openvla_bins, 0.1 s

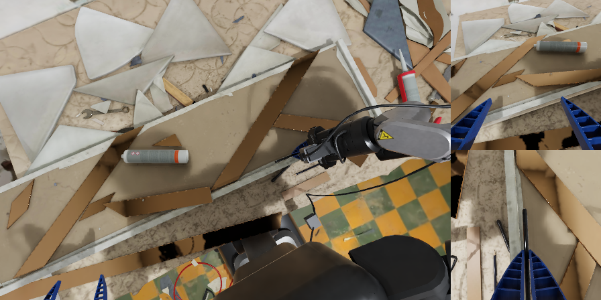R 237 12 651, -47 22 85, -35 -94 6, 7. L -363 336 489, -11 -75 66, 99 -12 3, 102. Camera 795, 0 -10 -100

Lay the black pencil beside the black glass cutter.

145 142 128 130 127 126 0 128 128 128 128 128 128 255
